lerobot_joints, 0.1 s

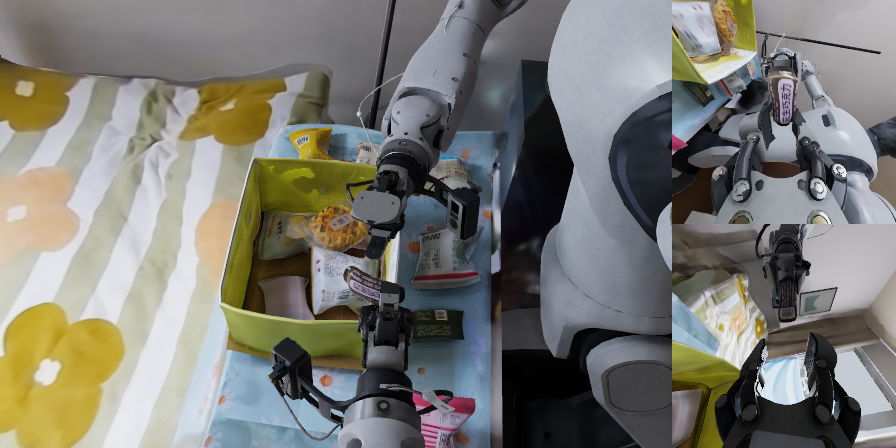R joints -31 -49 -5 -104 -123 26 -12, 310 103 280, 15 98 13, 7 -14 99, 54. L joints -23 -7 55 -105 -73 -35 -58, 282 206 300, 6 -99 -15, 6 -15 99, 23. Camera 280 610 923, 10 -63 -77, -99 -15 0
{"right_j1.pos": -31.5, "right_j2.pos": -49.4, "right_j3.pos": -5.3, "right_j4.pos": -103.9, "right_j5.pos": -122.7, "right_j6.pos": 25.5, "right_j7.pos": -11.6, "right_grip.pos": 45, "left_j1.pos": -23.3, "left_j2.pos": -6.6, "left_j3.pos": 55.5, "left_j4.pos": -105.2, "left_j5.pos": -72.9, "left_j6.pos": -35.2, "left_j7.pos": -57.5, "left_grip.pos": 19}

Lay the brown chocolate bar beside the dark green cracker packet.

{"right_j1.pos": -30.9, "right_j2.pos": -54.1, "right_j3.pos": -4.8, "right_j4.pos": -102.2, "right_j5.pos": -122.7, "right_j6.pos": 23.7, "right_j7.pos": -9.6, "right_grip.pos": 44, "left_j1.pos": -23.3, "left_j2.pos": -6.5, "left_j3.pos": 55.5, "left_j4.pos": -105.3, "left_j5.pos": -72.9, "left_j6.pos": -35.1, "left_j7.pos": -57.5, "left_grip.pos": 15}
